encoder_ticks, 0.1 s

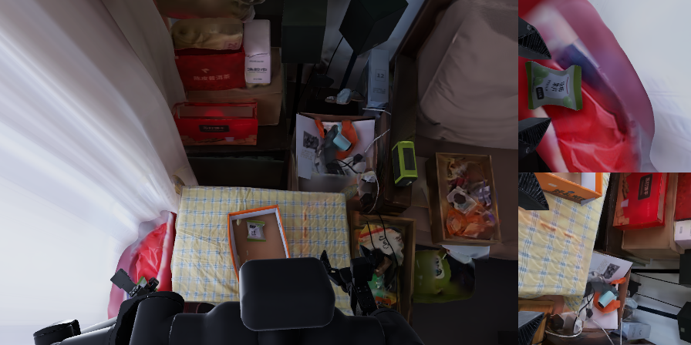R joints 60 -12 -2 -143 -6 23 1, 268 -225 166, 81 14 -58, 18 -98 2, 108. L joints 20 61 -51 -97 112 -27 38, 126 438 -87, 20 28 -94, 80 -60 -1, 70. Camera 36 45 1410, 35 0 -94, 4 -100 1
2727,1914,2024,422,1982,2313,2064,108,2275,2738,1471,941,3317,1740,2485,70

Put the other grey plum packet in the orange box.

2727,1914,2024,422,1982,2313,2064,108,2264,2744,1476,946,3338,1772,2487,71
